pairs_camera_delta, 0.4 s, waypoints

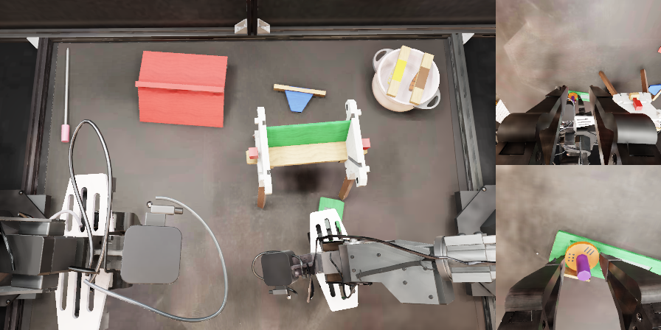R 136 165 662, 1 21 98, -18 -96 20, 34. L -135 102 452, 31 19 93, -1 -98 20, 21. Camera 705, -1 -20 -98

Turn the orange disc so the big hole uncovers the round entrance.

R: position x=-1 y=+0 z=+1 rotation rx=+0.1 ry=+1.4 rz=+6.6 grip=-34 | L: position x=+0 y=+0 z=+0 rotation rx=+0.0 ry=-0.1 rz=+0.0 grip=+1
